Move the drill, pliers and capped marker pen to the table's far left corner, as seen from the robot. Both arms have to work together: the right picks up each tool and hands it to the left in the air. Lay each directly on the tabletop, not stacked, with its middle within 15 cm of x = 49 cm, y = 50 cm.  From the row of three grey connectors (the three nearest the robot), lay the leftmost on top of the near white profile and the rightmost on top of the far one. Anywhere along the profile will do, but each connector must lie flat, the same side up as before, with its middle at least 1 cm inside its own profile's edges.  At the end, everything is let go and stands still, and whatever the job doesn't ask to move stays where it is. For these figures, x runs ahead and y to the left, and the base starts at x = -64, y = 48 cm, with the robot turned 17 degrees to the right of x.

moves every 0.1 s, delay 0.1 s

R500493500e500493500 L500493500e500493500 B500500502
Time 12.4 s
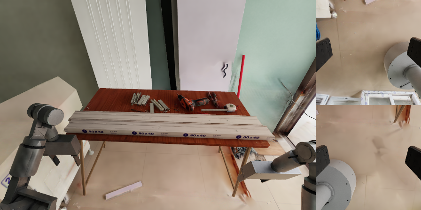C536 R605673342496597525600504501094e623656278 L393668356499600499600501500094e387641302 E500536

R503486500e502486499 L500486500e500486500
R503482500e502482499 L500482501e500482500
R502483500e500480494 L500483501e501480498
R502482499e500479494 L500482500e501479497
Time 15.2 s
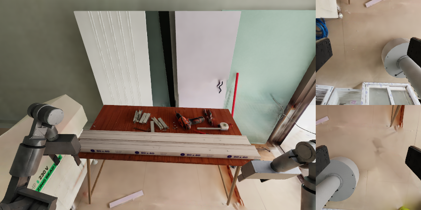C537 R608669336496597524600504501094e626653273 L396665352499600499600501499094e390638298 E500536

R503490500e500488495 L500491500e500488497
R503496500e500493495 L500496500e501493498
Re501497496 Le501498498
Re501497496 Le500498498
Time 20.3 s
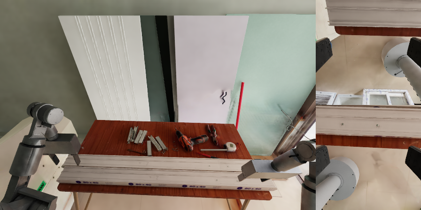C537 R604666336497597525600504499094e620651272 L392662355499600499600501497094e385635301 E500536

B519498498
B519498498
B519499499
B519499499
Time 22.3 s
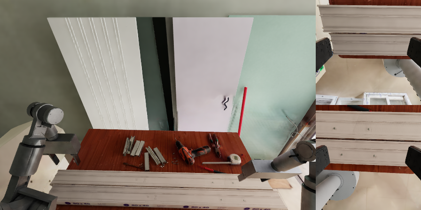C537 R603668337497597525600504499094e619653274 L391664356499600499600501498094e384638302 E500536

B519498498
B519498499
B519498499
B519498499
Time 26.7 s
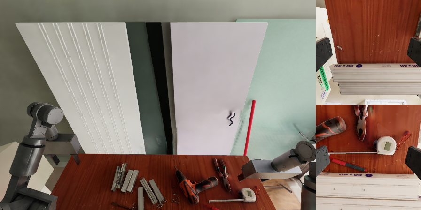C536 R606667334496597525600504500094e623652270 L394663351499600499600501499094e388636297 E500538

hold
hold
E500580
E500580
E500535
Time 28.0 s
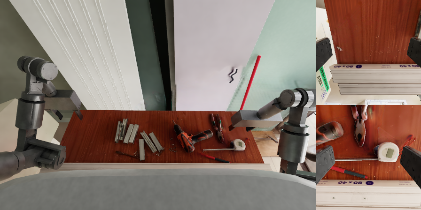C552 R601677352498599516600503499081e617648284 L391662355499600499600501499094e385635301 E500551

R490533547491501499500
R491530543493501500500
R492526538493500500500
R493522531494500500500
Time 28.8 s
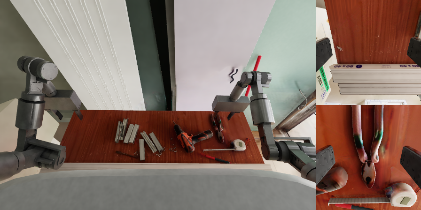C552 R596695376499600500600501497080e608634302 L392660353499600499600501499094e386634299 E500551

R499500503
hold
hold
hold
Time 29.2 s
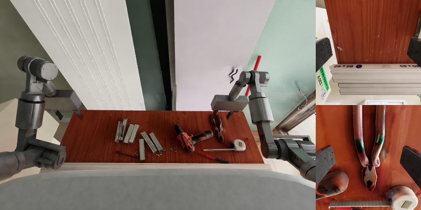C552 R596695377499600500600501497080e607634303 L392660353499600499600501499094e386634299 E500551

R501513502
R502527504
R501531502
R500533500
R500526499
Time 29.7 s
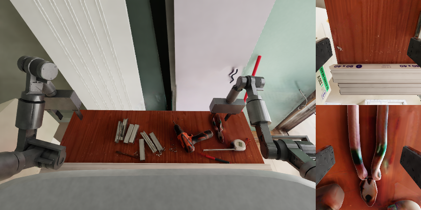C552 R596707379499600500600501496080e607634302 L392660353499600499600501499094e386634299 E500551

R500517500
R500509500500500500460
R500502500500500500460
R500500500500500500460
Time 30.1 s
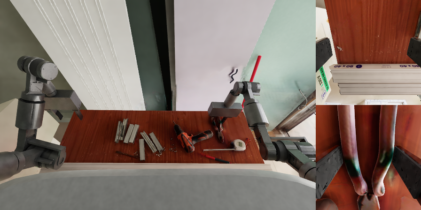C552 R596712379499600500600501496051e606635302 L392660353499600499600501499094e386634299 E500551

R500500500500500500460
R500500500500500500460
R500499500500500500460
R500489500 L510501500499496499500
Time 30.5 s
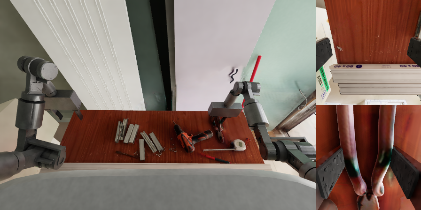C552 R596712379499600500600501496051e606635302 L392660353499600499600501499094e388634299 E500551

R500480500 L520502499497492498500
R500466500500504500490 L534503497496487496500
R500454500500508500490 L545505496495483495500
R486452495500520500490 L555506496493479494500
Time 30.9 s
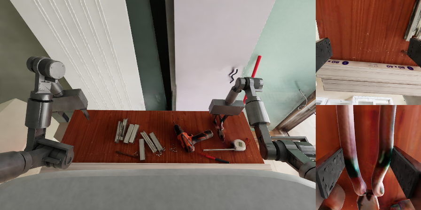C552 R595700378499600499600501491051e604634302 L405663352505600494598497519094e399634300 E500551

R471453488500532500490 L563507495492477493500
R454472481500534500490 L567507495492477493484e544497497
R444492476500535500490 L567507495492476493484e539497494
R439499475500534500490 L565507495492476493494
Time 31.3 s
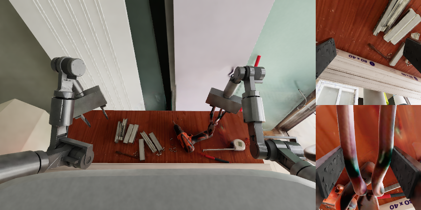C552 R579687371500600500581500442051e592635300 L432665351518597487583492554080e419633299 E500551

R439500474499534500490 L566507495492476493500
R438499474500534501490 L566507494492476493500e535498486
R438500474500534500490 L565507494492476493500e517504487
R438499474500534500490 L564507495492477493500
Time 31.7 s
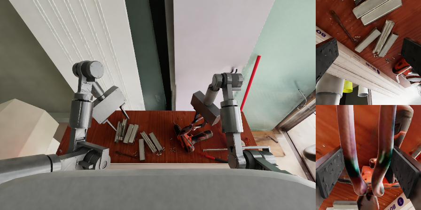C552 R553687359500600499539499408051e571637291 L461669349534593486555493583078e433633294 E500551

R439499474500533501490e460497478 L563507495492477494500
R444500476500530501490e470496482 L557506495493479494500e497510488
R450499479500527500490 L551506495494481494500e496510489
R458499482500520500490 L544506497497488496500
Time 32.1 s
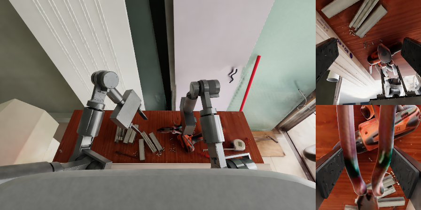C552 R530687349500600500491500400051e556636283 L486671348547587489524499597078e435636290 E500551

R463499484500512500490e487497493 L538505497498495498500
R470499487499506500490e498500500 L530504497e496499505
R477500489 L524502498e494498507
R489499495 L512501499
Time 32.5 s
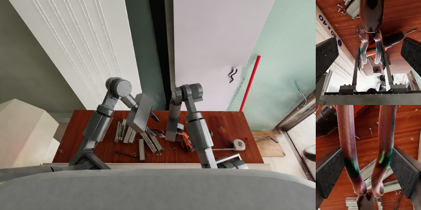C552 R518688343501600498480499402051e550634279 L500674346549586489520501598078e435637288 E500551

R497499499e503501501 L502500500
hold
hold
hold
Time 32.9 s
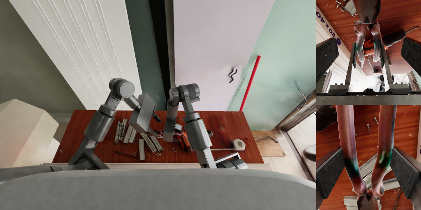C552 R516687342500600499481499402051e549634279 L501674346549586490520500598078e435637289 E500551

hold
L505510499
L509520498
L510523497e485505501
L509524496e480505503
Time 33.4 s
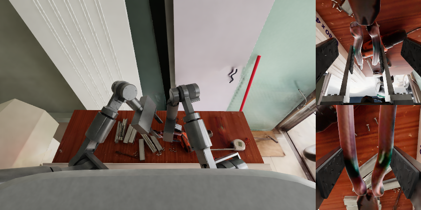C552 R516687342500600499480499402051e549634279 L504680346549586490519500598078e434638288 E500551

L506519497
L505514498
L503508499501500500460e485500508
L501503500500500500460e479498512
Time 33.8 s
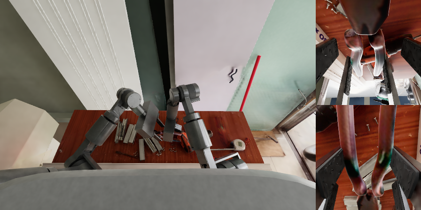C552 R516687342500600499480499402051e550634279 L507688344549586490519500598058e429639289 E500551

L500501500500501501460
L500499500500500501460
L500499500500499500460
L500500500500499500460
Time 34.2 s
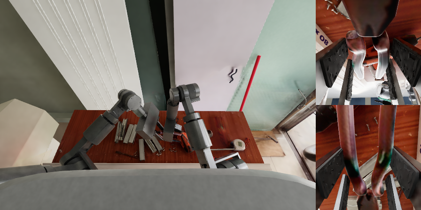C552 R516687342500600499480498402051e550634279 L506688344549587490520500598053e425639291 E500551

hold
hold
R500499500501500500539 L500499500
R500497500501499500539 L500498500
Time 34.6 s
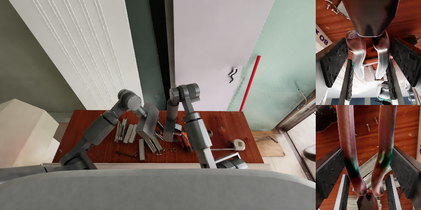C552 R516687343500600499480499402061e551634280 L506688344549587490519501598053e424639291 E500551

R503494499500500500528e513503509 L500498500e485496511
R505491499e518504513 Le480495514
R510484499 L486499500
R513479498 L473500500
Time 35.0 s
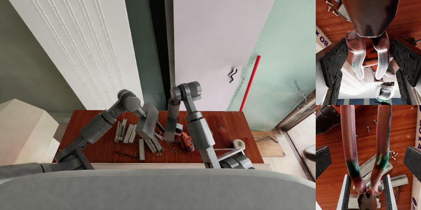C552 R518683342500600499481499402090e555636283 L504688344548587490519500598053e417639293 E500551

R521479495 L457501499
R530481491e528508509 L445501499e453507497
R538493487e537516504 L437503499500503500490e448504497
R545504483500501500500 L432503499500506500490
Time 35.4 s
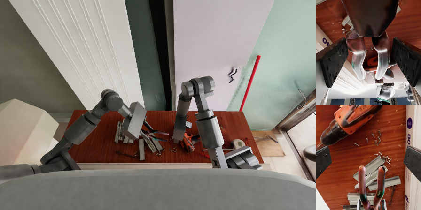C552 R529675339499600500481500402090e563639284 L483687344549587490522500598053e401641292 E500552

R546508482500503500460 L431502499500506501490
R546511482499503499460 L431502499500506501490
R546511483500502500460 L431502499500506500490
R545510482500502500470 L431502498500506500490e461495490
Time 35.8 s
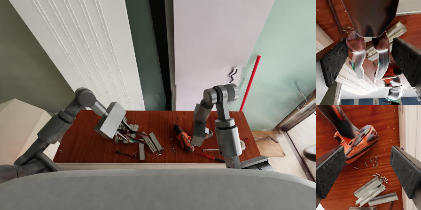C552 R549679332499600500478500402039e578647279 L453688343547587485531500595053e381640290 E500552

R545510482500503500485 L431502498500506501490e465494491
R546511482500503500495 L432501499500505500490
R543510483 L432501499500505500490
R541509484500502499500 L432501499500506500490
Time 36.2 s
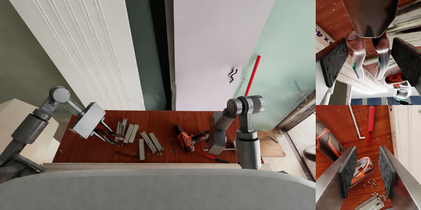C552 R568684325499600500475499403025e591652270 L424689342546587481539500592053e365636286 E500552

R537509485 L433501498499506501490
R532509486500502500500 L435501498499505501490e473485496
R525513490 L443504499500503500490e479489495
R520517492 L450508499500502500490
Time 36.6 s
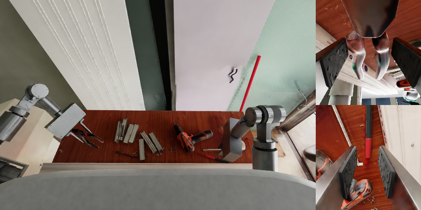C552 R582688320499600500472500404025e601655263 L397691340544587476547501589053e352630284 E500552

R511518495 L466517499
R503518498 L479524500
R500515499 L490523500
R500511499 L496519499
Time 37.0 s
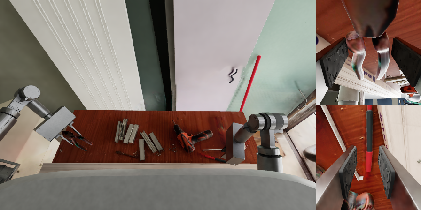C552 R585696319499600500472500404025e604657257 L385699341543587476547501588053e348628283 E500552

R500505499 L499510499
L500502500
hold
hold
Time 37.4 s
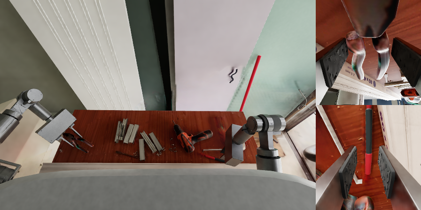C552 R585697319499600500472500404025e604657255 L385702340543587476547501588053e349629282 E500552

hold
R501512500 L501508500
R502524501 L501516500
R501528499 L500518500
R500529499 L500517500
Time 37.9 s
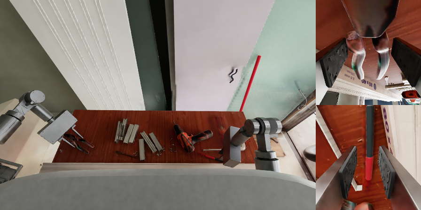C552 R585706319499600500472500404025e604658252 L385707340543587476547501588053e350630283 E500552

R500523499 L500512500
R500516499 L500509500
R500508500500500500483 L500505499500500500524
R500502500500500500483 L500502500500500500524
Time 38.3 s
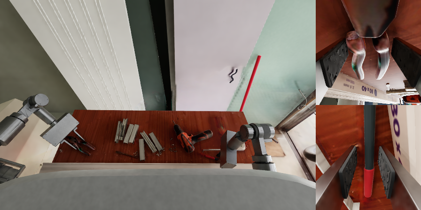C552 R585713319498600500472500404012e604658248 L385712340543587476547501588060e352630283 E500552

L500501500500500500516
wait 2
R500500500500500500504
R500494500 L496490502
R500487500 L491482505
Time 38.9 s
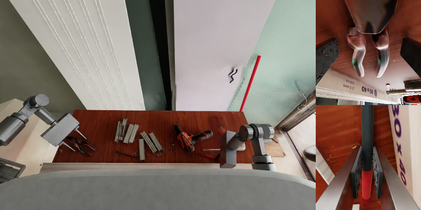C552 R585713319499600500472499404011e604658249 L386711340544587476548501588076e351629284 E500552

R500478500 L488469509
R500472500 L488458511
R499465501 L518465509500498500500
R498460502 L548474505500495500500
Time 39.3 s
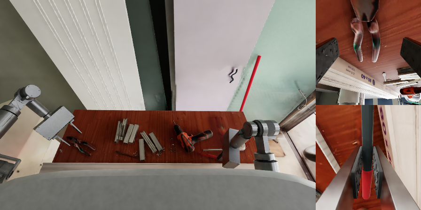C552 R585702318499600499472499404011e603657254 L384696345543587477545501589076e351628286 E500552

R486462507500499500500 L561482502501496500463
R474465511500498500500 L563489500501496500463e534521500
R464479514 L564490499500496500483e539521501
R457492517500498500500 L564489499500496499500
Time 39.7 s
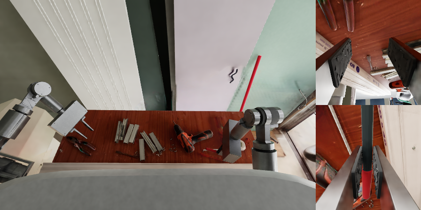C552 R576688322499600499474499403011e597655264 L412689346545587481539500592042e361634287 E500552

R454496517 L565489499500495499500
R455498517501498500500e463491513 L565489500500495500500
R454499517e463490512 L565489500500496500500
R454499517500499500500 L565488500500496499500
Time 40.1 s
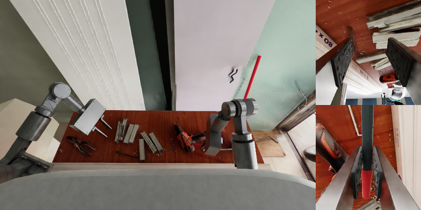C552 R557688329500600499477499403011e583651271 L439685346547587484531501595041e379639289 E500552

R454498517500498500500 L565488500501496499500e551507504
R455498516 L564489500501496500500e554505503
R458498515500498501500 L566488499500495500500
R462499514 L564488499500495500500
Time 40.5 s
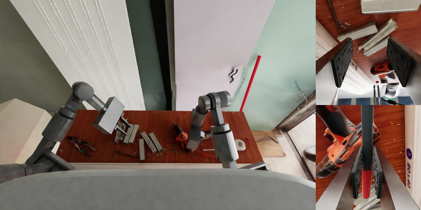C552 R538688335499600499479499402011e571646277 L467681346548587488524501597041e399641291 E500552

R466499512e487487516 L559489500500496499500
R469499511500499500500e491487517 L553490500500497499500
R474499510 L546491500
R477498509 L540492499e515488512
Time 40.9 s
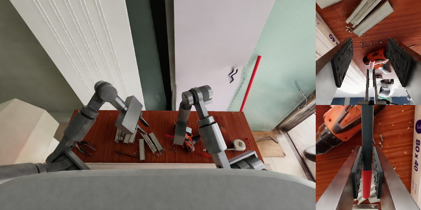C552 R524688340499600499480499402011e564641283 L490677346549587489520501598041e413639294 E500552

R481499507 L532493499e506488514
R484499506e499491513 L524495500
R491499503e504495510 L513497501
R499499502 L504498501
